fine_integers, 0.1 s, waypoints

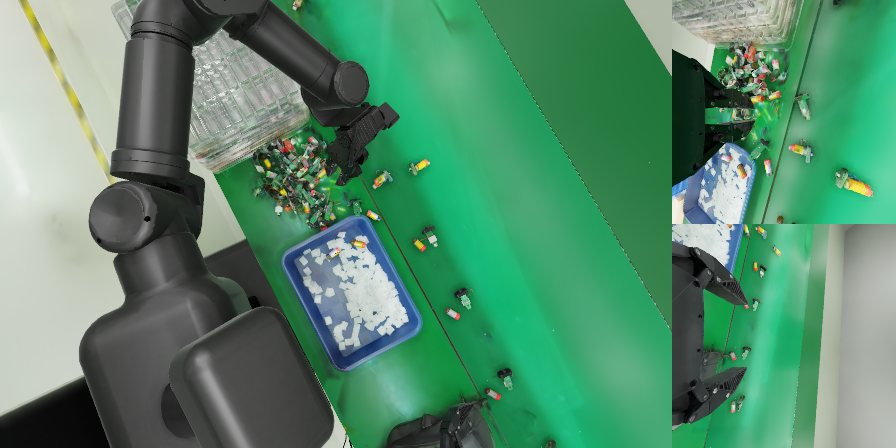R 371 -332 234, 78 22 -59, 27 -96 0, 108. L 282 272 77, -24 -10 -96, 37 -93 0, 24. Camera 207 89 1047, 3 7 -100, 93 -38 0
37103,-33192,23358,-26696,-3657,-13589,10800,28155,27158,7718,30068,5822,-4040,2365

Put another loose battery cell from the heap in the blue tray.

37103,-33192,23358,-26696,-3657,-13589,10800,30238,31006,7432,29824,6280,-4461,2523
